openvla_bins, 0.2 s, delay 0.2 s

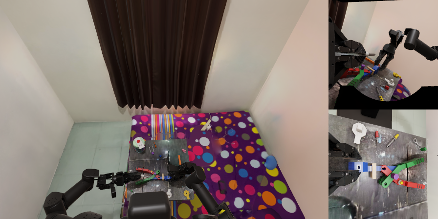R 40 515 1265, -51 58 63, -5 -76 65, 27. L -172 461 1168, 96 -5 27, -6 93 37, 7. Camera 1335, 2 -65 -76

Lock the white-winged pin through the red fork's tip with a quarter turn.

128 128 128 128 128 128 0 138 127 129 163 137 157 0
